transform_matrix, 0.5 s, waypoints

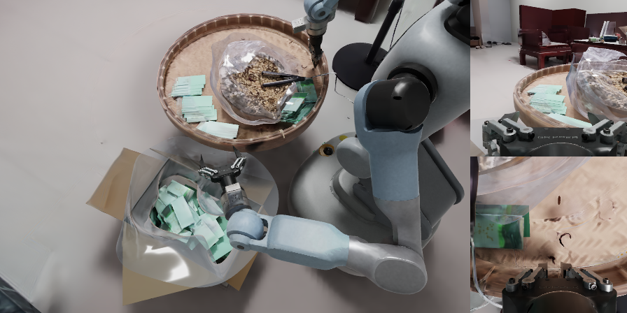R 405 -154 452, -10 -16 -98, 85 -53 0, 21. L 305 440 556, 89 -38 -26, -39 -92 1, 104. Camera -78 682 1406, 35 -29 -89, -65 -76 -1
right matrix: 0.523 0.846 -0.101 0.405 0.831 -0.533 -0.162 -0.154 -0.191 0.001 -0.982 0.452; gripper: 0.021
left matrix: 0.244 -0.390 0.888 0.305 -0.093 -0.921 -0.379 0.440 0.965 0.010 -0.261 0.556; gripper: 0.104

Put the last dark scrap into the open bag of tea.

right matrix: 0.521 0.847 -0.110 0.404 0.828 -0.532 -0.178 -0.158 -0.209 0.001 -0.978 0.435
